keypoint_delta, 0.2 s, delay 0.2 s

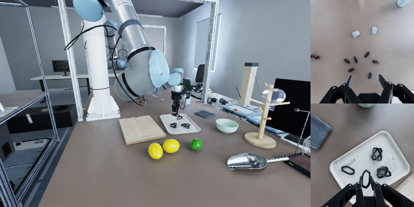R 150 398 992, 0 100 -1, -38 0 -92, 31. L -183 267 1582, 0 100 0, 29 0 -96, 88. Camera 464, 0 31 95, 100 0 0

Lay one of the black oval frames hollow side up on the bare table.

R498479503489500472513500529 L500500500
